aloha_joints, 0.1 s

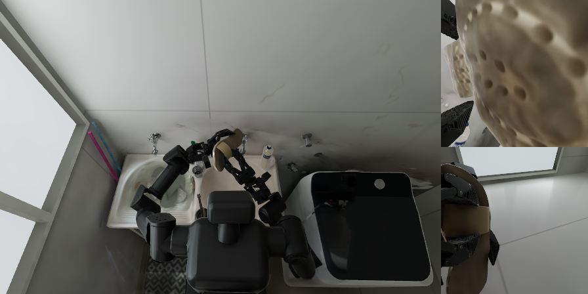R joints 12 -22 21 -135 -34 1 12, 409 5 430, 66 64 39, 75 -62 -23, 45. L joints -38 33 -40 -91 -6 -34 -24, 500 -65 400, 26 -96 11, -40 -21 -89, 94. Camera -146 13 1398, 52 2 -86, 2 -100 -1
[-0.670, 0.583, -0.701, -1.590, -0.104, -0.593, -0.420, 0.99, 0.205, -0.377, 0.363, -2.358, -0.587, 0.011, 0.206, 0.48]

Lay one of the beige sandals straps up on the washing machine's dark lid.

[-0.665, 0.595, -0.696, -1.594, -0.099, -0.599, -0.419, 1.00, 0.205, -0.377, 0.363, -2.358, -0.587, 0.011, 0.207, 0.00]
